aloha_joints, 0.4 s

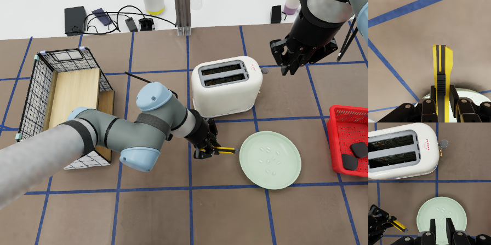R joints 89 -90 89 -93 -89 -2, 517 -245 339, 3 3 -100, 1 -100 -3, 17. L joints -114 -110 -113 -45 58 -95, 416 -85 86, -16 -48 -87, 95 -31 0, 20. Camera 173 -23 799, 43 4 -90, -2 -100 -6
[-1.988, -1.914, -1.968, -0.783, 1.020, -1.657, 0.23, 1.553, -1.570, 1.549, -1.616, -1.555, -0.034, 0.19]

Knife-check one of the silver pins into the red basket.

[-1.988, -1.914, -1.968, -0.783, 1.020, -1.657, 0.00, 1.570, -1.723, 2.026, -1.917, -1.578, -0.004, 0.19]
